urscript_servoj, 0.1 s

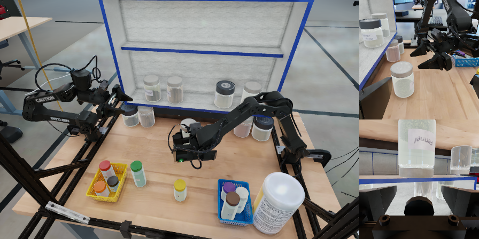R joints 20 124 82 -41 76 81, 22 -21 133, 91 35 -23, -37 93 -2, 80. L joints 5 9 23 -24 5 1, -1 239 257, -1 -98 -18, -100 1 1, 79. Camera -604 -89 740, 74 14 -66, 16 -99 -2
servoj([0.3415, 2.1713, 1.4364, -0.7082, 1.3185, 1.4159]) # right
rq_move(1) # right
servoj([0.0821, 0.1640, 0.4016, -0.4133, 0.0801, 0.0184]) # left
rq_move(3) # left

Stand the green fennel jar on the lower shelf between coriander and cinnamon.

servoj([0.3610, 2.1831, 1.4109, -0.7409, 1.3432, 1.4949]) # right
rq_move(0) # right
rq_move(0) # left
